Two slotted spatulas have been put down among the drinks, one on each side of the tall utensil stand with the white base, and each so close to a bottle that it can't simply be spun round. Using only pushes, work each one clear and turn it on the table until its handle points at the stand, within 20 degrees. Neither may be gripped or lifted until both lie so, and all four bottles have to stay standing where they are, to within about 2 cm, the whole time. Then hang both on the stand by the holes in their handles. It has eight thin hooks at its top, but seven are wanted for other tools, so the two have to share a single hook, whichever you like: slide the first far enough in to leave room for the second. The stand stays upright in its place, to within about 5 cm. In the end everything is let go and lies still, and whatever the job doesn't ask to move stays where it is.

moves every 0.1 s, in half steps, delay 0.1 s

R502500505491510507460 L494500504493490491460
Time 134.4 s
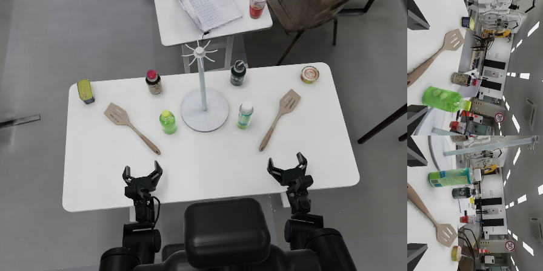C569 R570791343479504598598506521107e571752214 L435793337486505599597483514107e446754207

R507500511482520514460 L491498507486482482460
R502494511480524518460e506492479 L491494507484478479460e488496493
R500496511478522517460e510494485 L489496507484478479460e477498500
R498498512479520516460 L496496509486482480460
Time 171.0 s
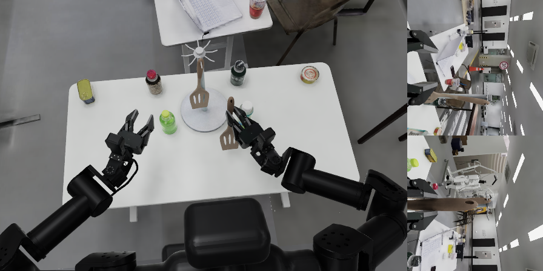C569 R516742362443496582582503557020e618721277 L446736357534507594594499466048e382709238

R426496508 L425500489492502503500
R427496513 L455502494
R429496518 L483502500
R433496518
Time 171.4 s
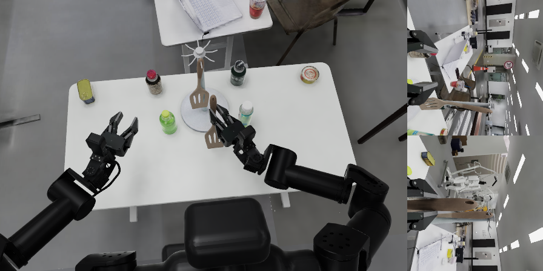C569 R502742364443496582582503557020e609727282 L435736355535511593594499465048e378699234

R457496512e462522511
R470498516e469518508
R476500523
R474500522500502500490
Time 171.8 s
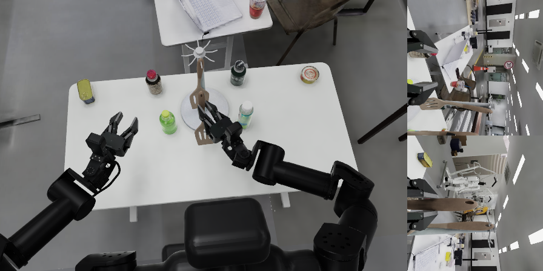C569 R494742368443495582582503557020e601730286 L435736355535511593594499465048e378699234

R480496520
R483498517
R488498515
R487498512
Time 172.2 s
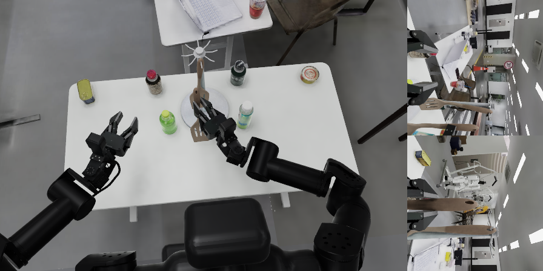C569 R490742371444495583583503556020e597731288 L435736355535511593594499465048e378699234

R489496513
R487496512
R489496511
R493498506
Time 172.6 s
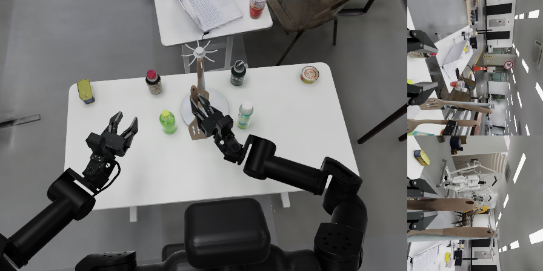C569 R488742373444495583583503556020e595732289 L435736355535511593594499465048e378699234

R499498504
hold
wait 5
R515488510
R533476519497498501490
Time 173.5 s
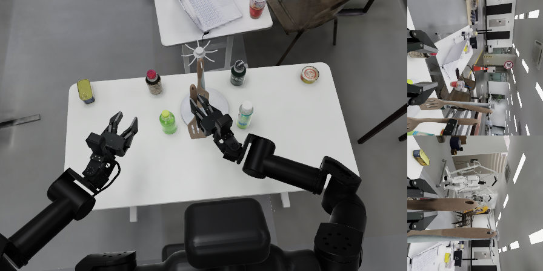C569 R488741374444496582582503557020e595731289 L435736355535511593594499465048e378699234

R546466524497498501490
R547464522498500499490
R526462521
R507460520498500499490
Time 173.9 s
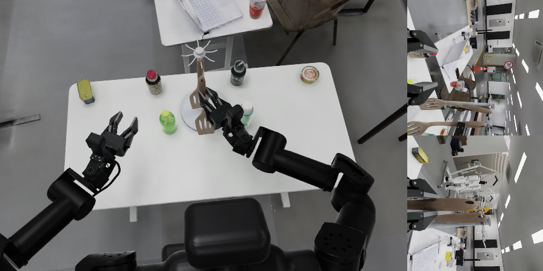C569 R496736378443498582582505557020e600727290 L435736355535511593594499465048e378699234

R498470516
R498482516
R499496515
R497500514
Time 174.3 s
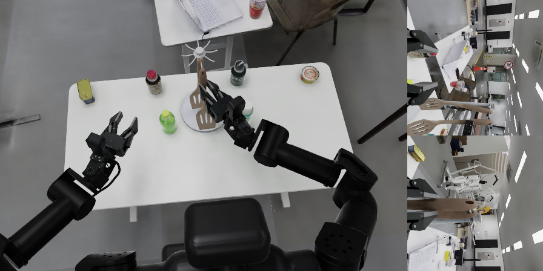C569 R496731381443498582582505557020e601725292 L435736355535511593594499465048e378699234

R497502518504500500490
R496504522508500501490
R498504523510500502490
R495506518510500502490
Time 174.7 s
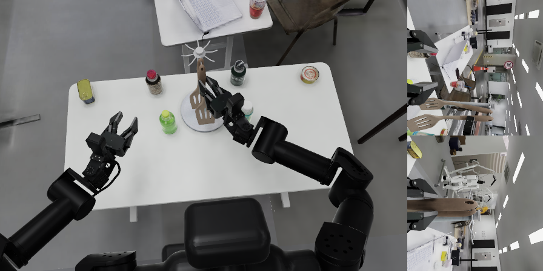C569 R495731386443495582582503557020e598726293 L435736355535511593594499465048e378699234

R497510514508500501490e478520496
R498510506e487516495
R499508508504502501490
R498506510506500502490
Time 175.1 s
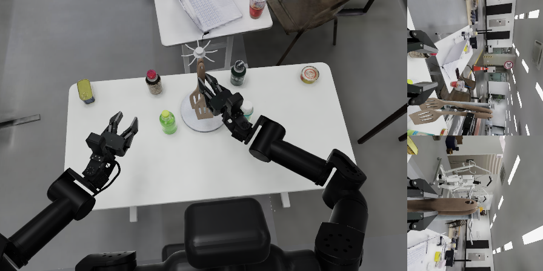C569 R494732388443490581582501558020e594728293 L435736355535511593594499465048e378699234

R498508512506500502490
R500508511
R500506506
R502506501
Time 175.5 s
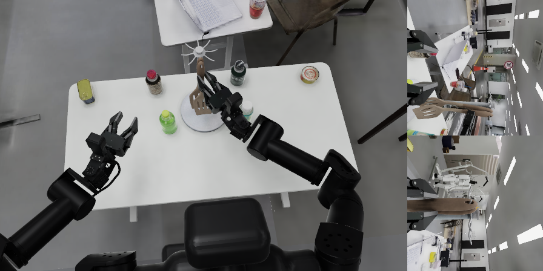C569 R494732390443486581582500558020e592729293 L435736355535511593594499465048e378699234

R502506501
R502506501
R502506501
R502506501
R502506501
R500506500
R500504500
hold
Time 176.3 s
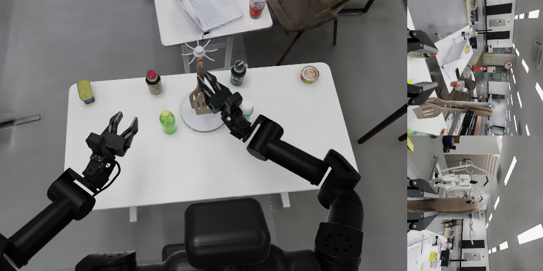C569 R494732390443487581582500557020e592729293 L435736355535511593594499465048e378699234

hold
hold
R501500498502500501528
R501500498502500501528
R500500500500500500524
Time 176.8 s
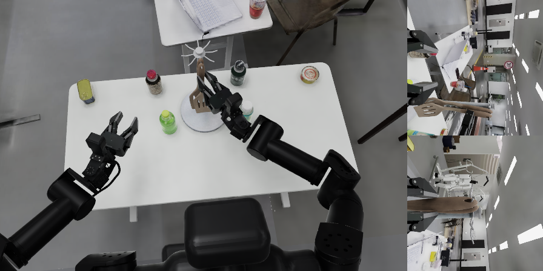C569 R494733390443487581582500557032e592729293 L435736355535511593594499465048e378699234

R498496499500500500507
R498494499
R498494499
hold
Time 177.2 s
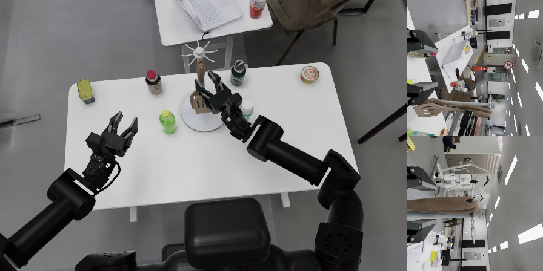C569 R494733390443487581582500557047e592729293 L435736355535511593594499465048e378699234

hold
R509500488
R516504474
R532512456
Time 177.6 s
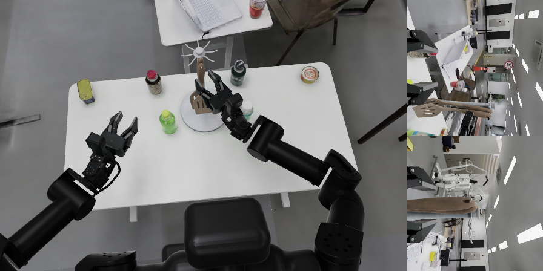C569 R495732389443486581582500557047e593729292 L435736355535511593594499465048e378699234

R539516442
R532516454
R531516452
R535514447
